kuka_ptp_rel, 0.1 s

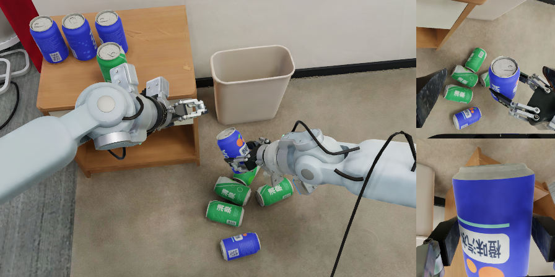R joints 28 31 -92 106 -86 15 -13, 535 -152 322, 53 42 -73, -56 83 7, 65. L joints 157 52 -121 -98 -150 20 -46, 570 -43 470, 39 -50 -77, -12 -86 50, 95. Camera 86 1 1193, 50 -9 -86, -17 -98 0

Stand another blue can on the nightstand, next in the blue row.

R: PTP_REL {A1 0.06, A2 0.32, A3 0.04, A4 0.01, A5 -1.02, A6 -0.62, A7 0.54}
R: GRIP(23.5)
L: PTP_REL {A1 -0.88, A2 -0.05, A3 1.84, A4 -0.13, A5 -0.13, A6 -0.25, A7 1.93}
L: GRIP(96.2)
